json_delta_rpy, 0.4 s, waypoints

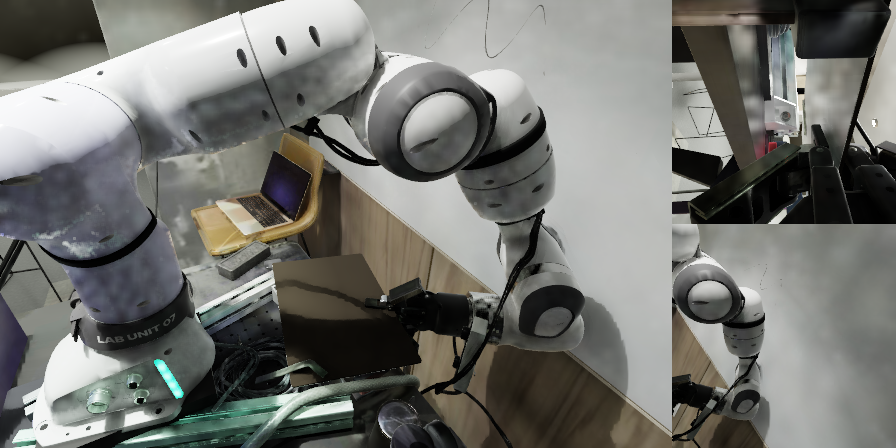R 349 -11 52, -84 54 3, 3 -1 100, 6. Camera 76 -414 499, 39 78 -49, 90 -44 0

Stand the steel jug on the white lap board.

{"arm": {"position": {"x": 2.7, "y": 0.4, "z": -0.3}, "rotation": {"roll": -1.2, "pitch": -0.9, "yaw": 0.0}, "grip": 0.57}}
